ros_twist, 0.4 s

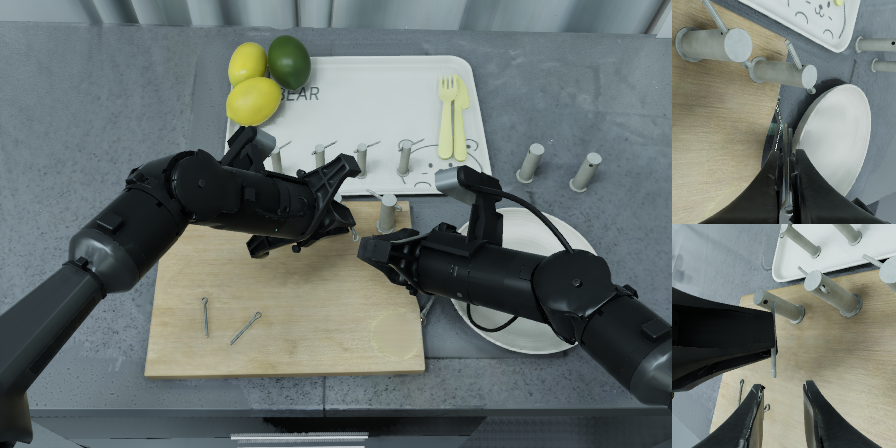R 316 -21 130, 46 72 -51, 25 -66 -71, 19. L 354 18 130, 31 -64 -71, 26 -66 71, 3. Camera 5 11 705, 51 2 -86, 3 -100 -1

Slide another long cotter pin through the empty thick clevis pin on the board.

right_twist: {linear: {x: 0.002, y: 0.000, z: 0.001}, angular: {x: -0.01, y: 0.00, z: 0.01}}
right_gripper: {position: 0.019}
left_twist: {linear: {x: 0.000, y: 0.000, z: -0.001}, angular: {x: 0.01, y: 0.00, z: 0.00}}
left_gripper: {position: 0.000}
